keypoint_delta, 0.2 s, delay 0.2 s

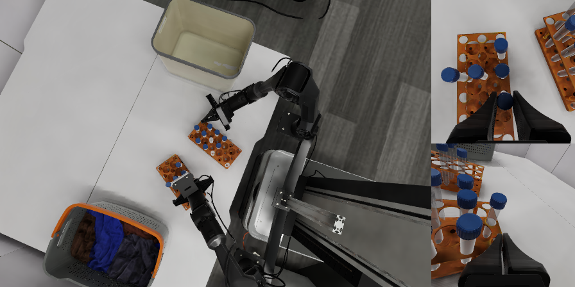R -34 962 216, -83 40 -38, -51 -28 81, 0. L -87 918 -37, -27 87 41, 84 1 54, 20. Camera 1033, 1 99 12, 100 -1 0

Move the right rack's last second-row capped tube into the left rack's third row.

R503506500504507500504508500 L500509502511501505490501491
